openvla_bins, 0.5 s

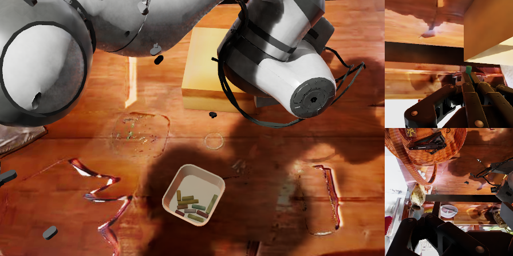R 370 -89 518, 7 -1 100, -100 2 7, 89. L 151 -214 958, -6 -51 86, -99 14 1, 7. Camera 857, -8 -48 -87

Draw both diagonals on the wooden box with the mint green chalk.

128 128 128 128 128 128 255 128 131 131 128 128 128 0
